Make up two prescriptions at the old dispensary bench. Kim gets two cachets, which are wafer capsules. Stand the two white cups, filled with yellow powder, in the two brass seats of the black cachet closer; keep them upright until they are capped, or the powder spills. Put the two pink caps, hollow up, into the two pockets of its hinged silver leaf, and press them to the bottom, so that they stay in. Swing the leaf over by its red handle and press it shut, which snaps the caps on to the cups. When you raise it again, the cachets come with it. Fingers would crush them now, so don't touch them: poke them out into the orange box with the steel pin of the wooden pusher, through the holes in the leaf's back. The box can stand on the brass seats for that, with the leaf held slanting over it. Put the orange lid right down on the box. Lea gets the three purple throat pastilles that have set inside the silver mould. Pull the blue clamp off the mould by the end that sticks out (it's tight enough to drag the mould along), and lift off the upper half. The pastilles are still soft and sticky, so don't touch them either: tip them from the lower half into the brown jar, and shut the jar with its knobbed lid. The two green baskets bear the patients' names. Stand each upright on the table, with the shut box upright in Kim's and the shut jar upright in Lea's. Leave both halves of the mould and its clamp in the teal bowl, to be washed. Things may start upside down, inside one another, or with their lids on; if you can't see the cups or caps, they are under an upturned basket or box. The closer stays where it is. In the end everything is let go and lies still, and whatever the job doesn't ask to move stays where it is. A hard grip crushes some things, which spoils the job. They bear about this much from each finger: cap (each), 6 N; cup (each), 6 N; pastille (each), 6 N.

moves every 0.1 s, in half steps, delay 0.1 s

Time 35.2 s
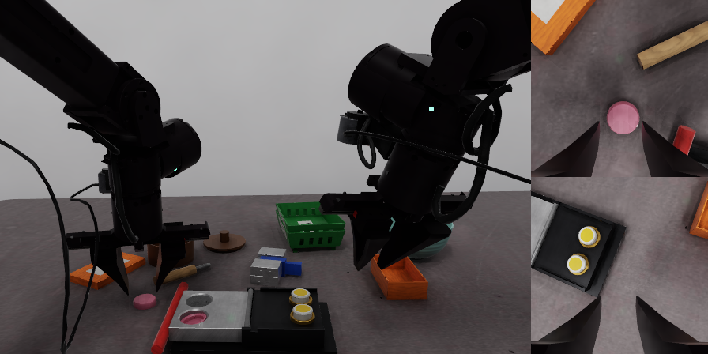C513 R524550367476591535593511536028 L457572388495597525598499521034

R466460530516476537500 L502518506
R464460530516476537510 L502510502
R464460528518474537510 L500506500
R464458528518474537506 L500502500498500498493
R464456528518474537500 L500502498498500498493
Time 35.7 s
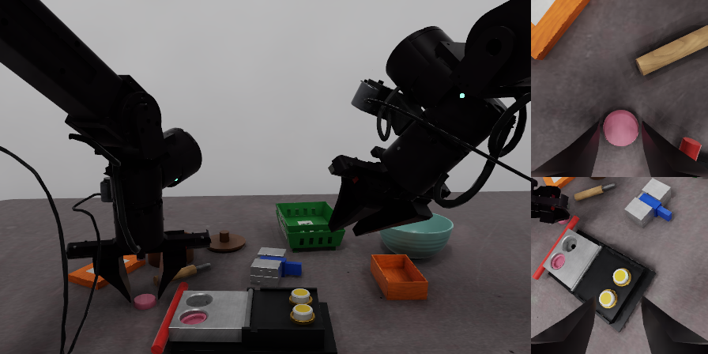C513 R518541373447575539580529552038 L457574390495597525598499521033

R464456528518474537500 L502502498498500498495
R464458526518474537500 L504502496
R466458526518474537500 L506484496498500492500
R466456526520474537500 L508464498497498486500
R467454524520474537500 L514452499495498474500
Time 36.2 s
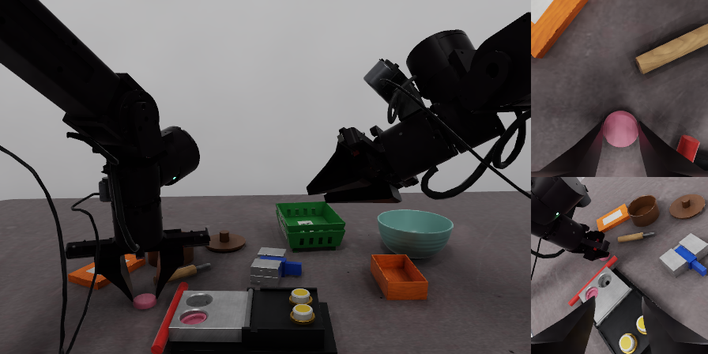C513 R512533380423553536560542568038 L457573389498597524598496522029

R467454524520474539500 L520450501496496464500
R469454522518476539500 L524454497494496458500
R469454522518476539500 L526452499494496458500
R469454522518476537500 L528452500494496456500
R471456520518476537500 L530452500494496456500
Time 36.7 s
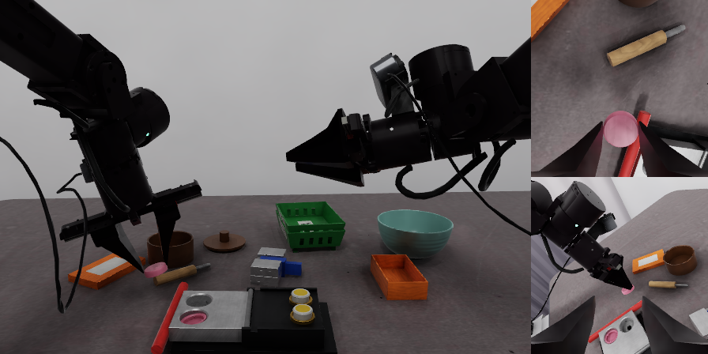C513 R506524386406523527535546582038 L461563389526594521592469525029

R471454520518476537500 L530452502496496456500
R471452520520476537500 L532452502496496456500
R481466509515484525500 L532450502497496454500
R492482496507490510500 L532450500495496454500
R498494494 L532450502495498454500
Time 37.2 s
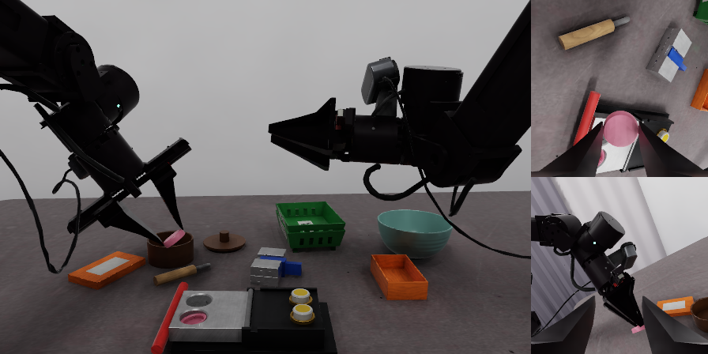C513 R501517391401497515512542590038 L468553390556581520575441530029

L532450502497498454500
L532448502497496454500
L532446502497496454500
L532446504497496454500
L532446504497496454500
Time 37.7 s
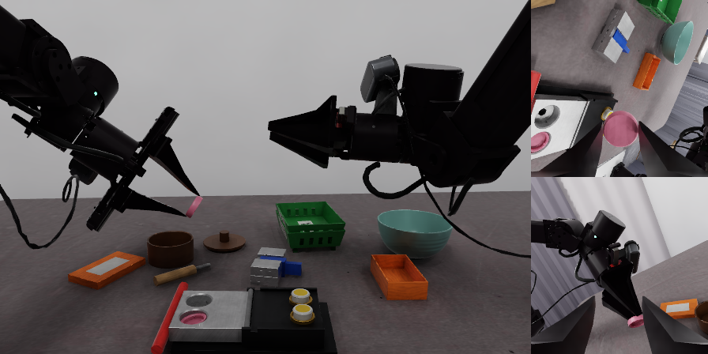C513 R501517390401497513510542590038 L474543390580557520549420535029

L532444504497496454500
L532442504497498454500
L530440504497498454500
L532440504499498454500
L520456503500498468500
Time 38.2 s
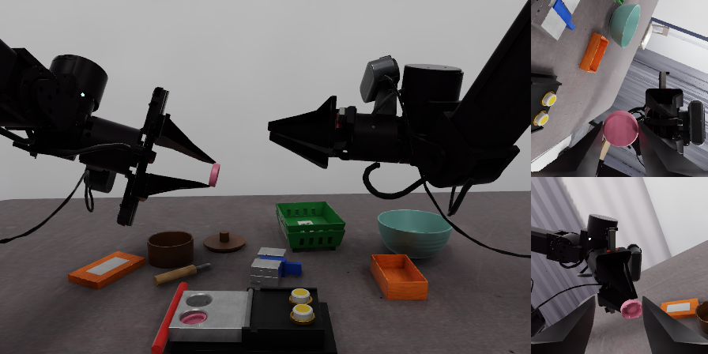C513 R501517390401497512510541590038 L481534390594528522517410541029

L520460501500500472500
L520464501498500472500
L520464499500500472500
L512470499501500480500
L510474499501500484500
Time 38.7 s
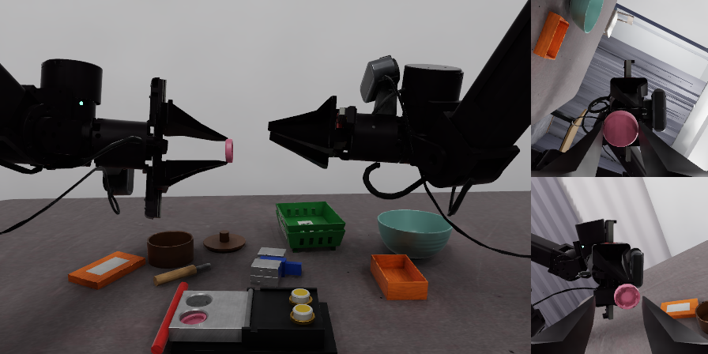C513 R501517390401497512510541590038 L486527391597506524496409542029

L510480501501500484500
L512480501501500484500
L510480501501498484500
L510478499499498484500
L510480501499498484500
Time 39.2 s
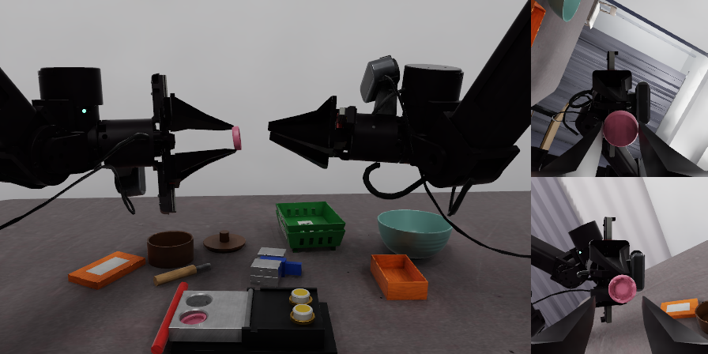C513 R501517390401497512510541590038 L489524391597497524486411543029

L506484500501500490500
L502490500
L500494500
L500496500
L500496500
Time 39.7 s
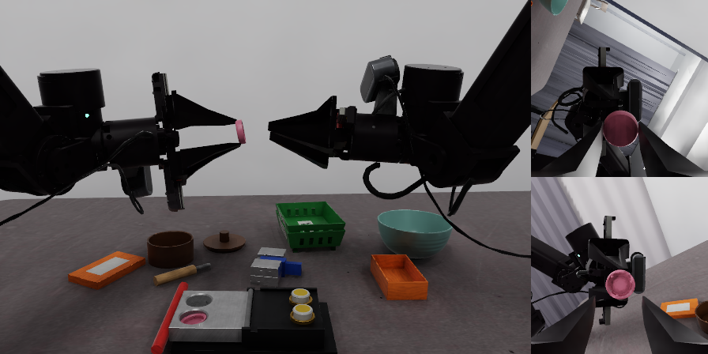C513 R501517390401497512510541590038 L490522391597492525482412543029

L500496498
hold
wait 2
R486498503500498502500
R474498505
R472498504496496502500
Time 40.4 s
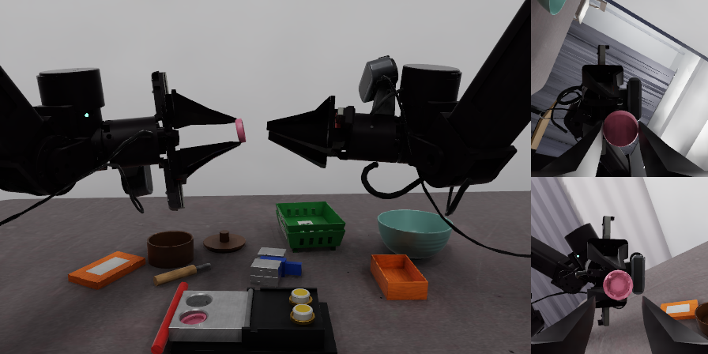C513 R500517391401496512509541591038 L490522391597491525481412543029

R478498503
R484500505
R484500503
R484500505
R484502505
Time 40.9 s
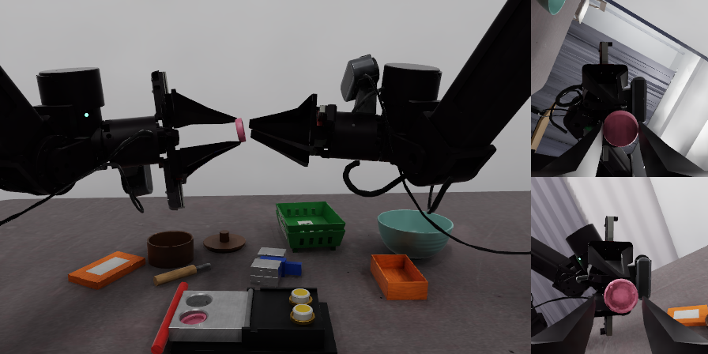C513 R495516391400496509506542591038 L490522391597491525481412543029

R486502503
R488502503
R492502504
R496502504
hold
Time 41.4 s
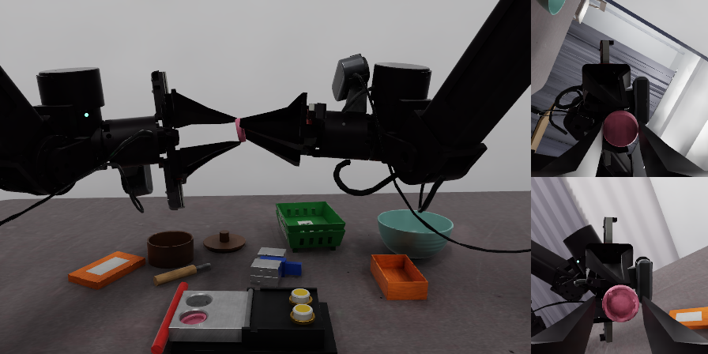C513 R493516391400496509506543590038 L490522391597491525481412543029

hold
hold
hold
hold
hold
hold
